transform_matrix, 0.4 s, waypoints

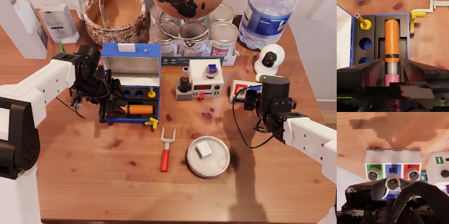R 462 -269 89, 76 -9 -64, 11 99 0, 26. L 431 144 59, 8 -50 -86, -100 0 -10, 40. Camera 4 -3 778, 49 1 -87, 3 -100 1
right matrix: -0.641 0.112 0.759 0.462 0.071 0.994 -0.087 -0.269 -0.764 -0.002 -0.645 0.089; gripper: 0.026
left matrix: -0.050 -0.995 0.084 0.431 -0.867 0.002 -0.499 0.144 0.496 -0.098 -0.863 0.059; gripper: 0.040

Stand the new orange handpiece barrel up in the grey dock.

right matrix: -0.640 0.109 0.761 0.465 0.067 0.994 -0.086 -0.270 -0.766 -0.004 -0.643 0.086; gripper: 0.014
left matrix: -0.049 -0.995 0.085 0.431 -0.867 0.000 -0.498 0.144 0.496 -0.098 -0.863 0.059
